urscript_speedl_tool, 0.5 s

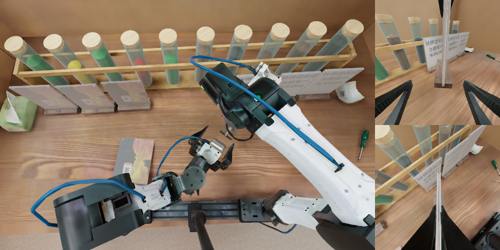R 169 521 234, 38 78 49, 79 1 -62, 6. L 98 634 160, 57 15 81, 81 2 -58, 93. Camera 786, 0 95 31, 100 0 0

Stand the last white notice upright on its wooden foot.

speedl(in_tool([-0.034, 0.109, 0.073, 0.25, -0.01, -0.33]), a=5) # right
rq_move(255) # right
speedl(in_tool([-0.019, -0.060, -0.038, 0.27, -0.24, -0.30]), a=5) # left
rq_move(0) # left
